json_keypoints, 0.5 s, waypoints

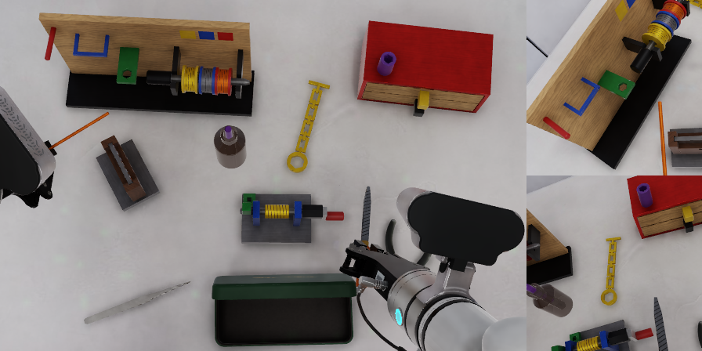R 296 -75 119, 43 22 -88, -11 -95 -29, 12. L 382 280 123, 51 -13 -85, -75 -56 -36, 3. Camera 157 26 916, 26 2 -96, 7 -100 0
{"right": {"points": [245.0, -100.9, 224.4, 298.2, -59.6, 123.8, 294.5, -90.3, 114.5]}, "left": {"points": [321.5, 296.0, 225.6, 373.8, 273.7, 119.2, 391.1, 286.7, 127.5]}}

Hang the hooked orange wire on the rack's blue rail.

{"right": {"points": [201.1, -112.6, 218.6, 247.8, -53.4, 124.7, 246.0, -70.8, 115.0]}, "left": {"points": [323.7, 281.1, 212.4, 399.9, 262.4, 121.0, 413.3, 274.5, 132.2]}}
